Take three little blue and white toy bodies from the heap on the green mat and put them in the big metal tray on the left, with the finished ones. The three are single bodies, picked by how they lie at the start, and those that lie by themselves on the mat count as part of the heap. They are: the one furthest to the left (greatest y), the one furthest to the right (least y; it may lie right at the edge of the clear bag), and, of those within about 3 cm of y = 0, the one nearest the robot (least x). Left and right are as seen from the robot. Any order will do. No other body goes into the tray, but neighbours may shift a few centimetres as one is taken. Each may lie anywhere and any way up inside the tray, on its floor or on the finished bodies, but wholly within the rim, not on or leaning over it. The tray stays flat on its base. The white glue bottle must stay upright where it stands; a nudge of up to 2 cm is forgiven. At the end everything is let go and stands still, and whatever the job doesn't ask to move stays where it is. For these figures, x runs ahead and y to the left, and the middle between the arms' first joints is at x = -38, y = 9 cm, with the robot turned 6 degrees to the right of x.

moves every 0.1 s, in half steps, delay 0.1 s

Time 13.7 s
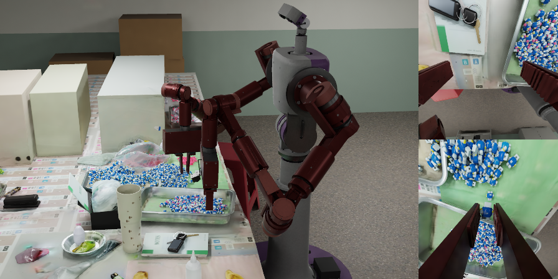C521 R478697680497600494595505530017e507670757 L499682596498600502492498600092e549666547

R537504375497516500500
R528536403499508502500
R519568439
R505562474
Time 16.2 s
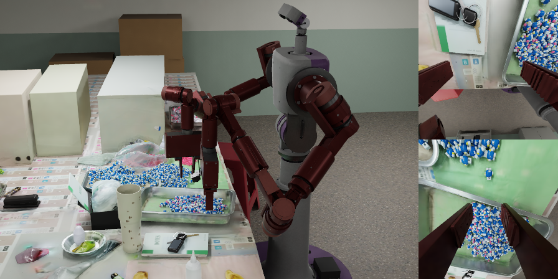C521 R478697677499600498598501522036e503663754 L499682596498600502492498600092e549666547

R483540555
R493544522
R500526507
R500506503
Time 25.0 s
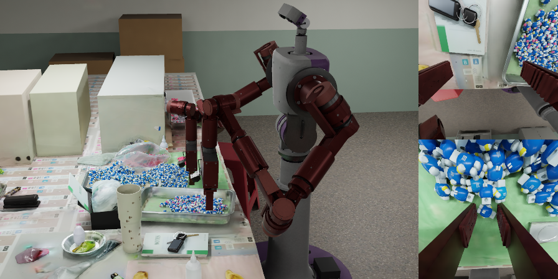C521 R483717704500600500495499600024e505680782 L499682596498600502492498600092e549666547

R500500500500500500491
R500500500500500500491
R500500500500500500495
R500500500500500500495
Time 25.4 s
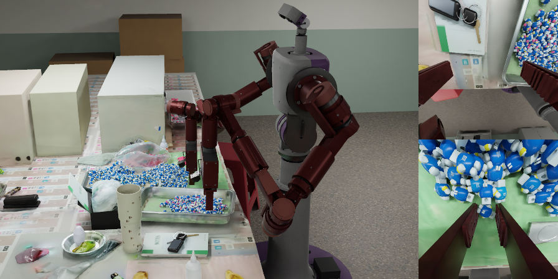C521 R483717704500600500495499600022e505680782 L499682596498600502492498600092e549666547

R512488501500500500495
R522478501500500500506
R516454499
R506436499
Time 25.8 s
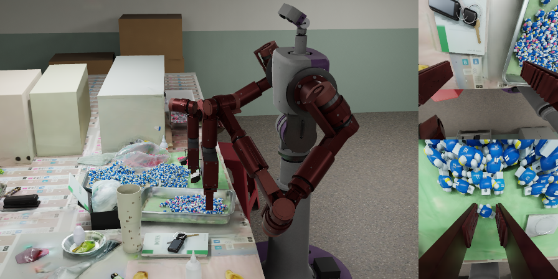C521 R485714704500600501496499600022e505680781 L499682596498600502492498600092e549666547

R501436498
R500448500
R498472499
R498492499
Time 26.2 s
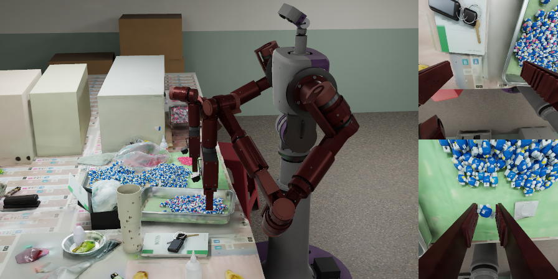C521 R486702704500600500496500600022e502676777 L499682596498600502492498600092e549666547

hold
hold
R504490471
R512482441497500500500
R517476408495500504500
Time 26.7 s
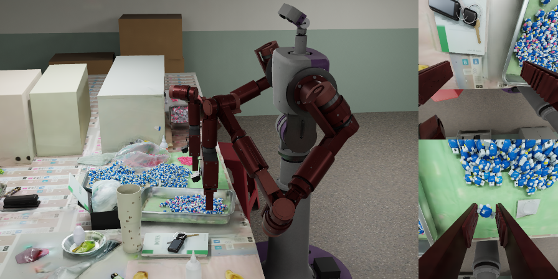C521 R487700698500600499496501600022e502673771 L499682596498600502492498600092e549666547

R519476389495500504500
R524484378495498504500
R523494380495498504500
R522504381495500504500
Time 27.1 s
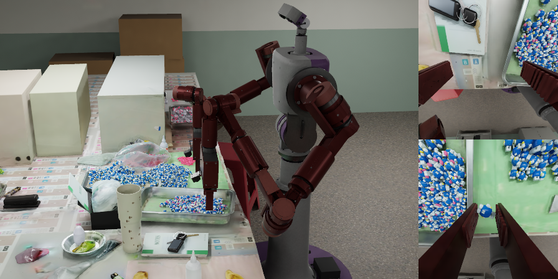C521 R491697677498600496496504600022e504668757 L499682596498600502492498600092e549666547

R524510382495500504500
R517540418
R510568450e514504485
R504560481
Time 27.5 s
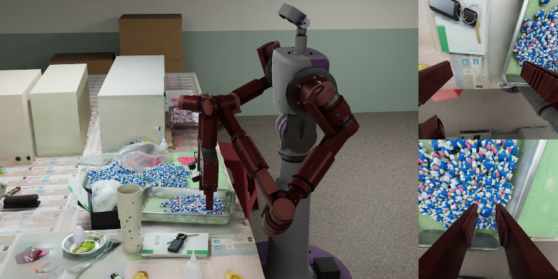C521 R494703656496600493495507600022e509663744 L499682596498600502492498600092e549666547

R500538500e522528501
R500518500e523526500
R501504498e513512500
Re510510500
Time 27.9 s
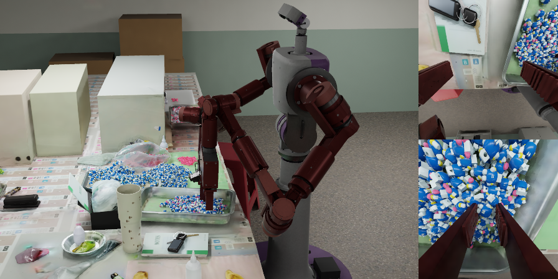C521 R495710655496600494496506600022e510664744 L499682596498600502492498600092e549666547

Re510512500
Re510512500
R500500500497500500519
R500500500497500500519
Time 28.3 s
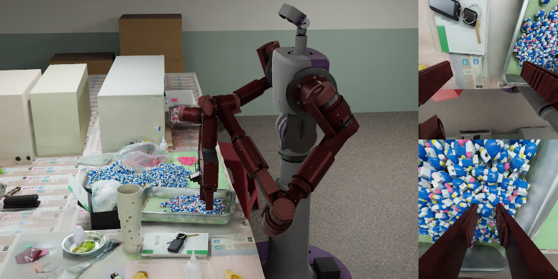C521 R494710654496600493496507600028e510664744 L499682596498600502492498600092e549666547

R502502501500500500506
R500500500
hold
hold
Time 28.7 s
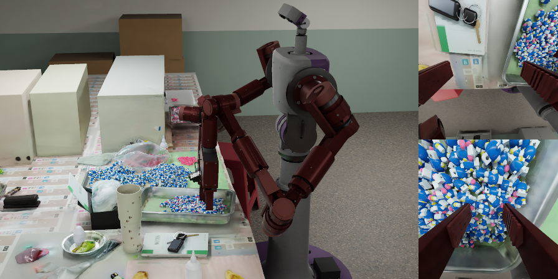C521 R494710654495600493495507600041e510664744 L499682596498600502492498600092e549666547

R502474501
R502448504
R508424513
R513408520
R510426517
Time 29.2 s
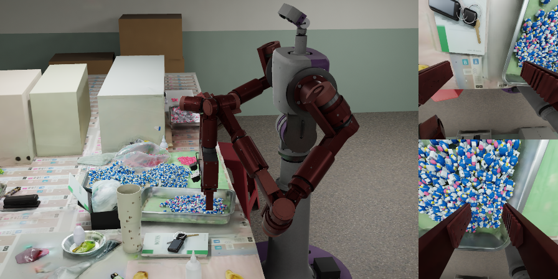C521 R496696657496600493496507600041e508660744 L499682596498600502492498600092e549666547

R509452514
R506476509
R502494501
hold
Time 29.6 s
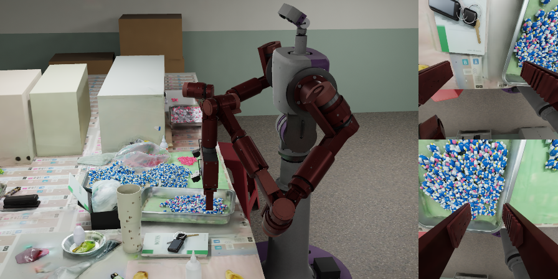C521 R498689659496600493495507600041e506658743 L499682596498600502492498600092e549666547

hold
hold
hold
hold
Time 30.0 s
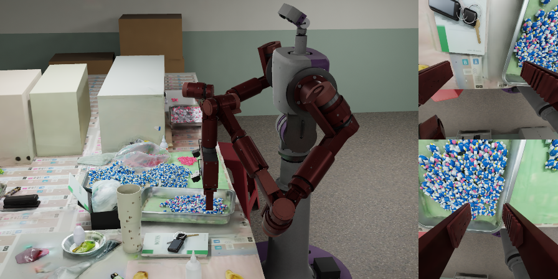C521 R498689659496600493495507600041e506658743 L499682596498600502492498600092e549666547

hold
hold
hold
hold
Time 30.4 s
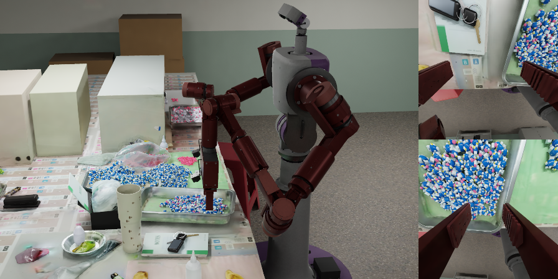C521 R498689659496600493495507600041e506658743 L499682596498600502492498600092e549666547

hold
hold
hold
hold
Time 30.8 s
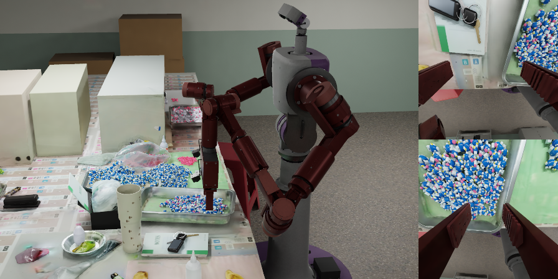C521 R498689659496600493495507600041e506658743 L499682596498600502492498600092e549666547

done
